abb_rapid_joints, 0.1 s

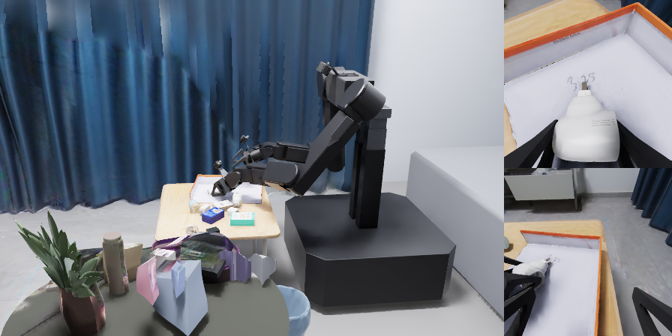R joints 5 4 -2 -105 -6 0 33, 435 -232 107, 92 0 -39, -2 -100 -3, 99. L joints 38 -2 -68 62 40 16 -30, 516 -112 24, 58 -48 -66, -62 -78 1, 56. Camera 575 1781 824, -10 -93 -34, -99 11 0
T_ROB_R: MoveAbsJ [5.2,3.8,-2.2,-104.9,-5.7,0.2,32.7], vmax, fine, tool0;
T_ROB_R: g_MoveTo 98.7;
T_ROB_L: MoveAbsJ [38.3,-2.1,-67.7,62.1,40.4,15.8,-30.2], vmax, fine, tool0;
T_ROB_L: g_MoveTo 55.6;

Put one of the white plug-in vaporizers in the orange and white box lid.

T_ROB_L: MoveAbsJ [39.0,-1.9,-67.9,61.1,40.2,15.5,-30.6], vmax, fine, tool0;
T_ROB_L: g_MoveTo 14.3;
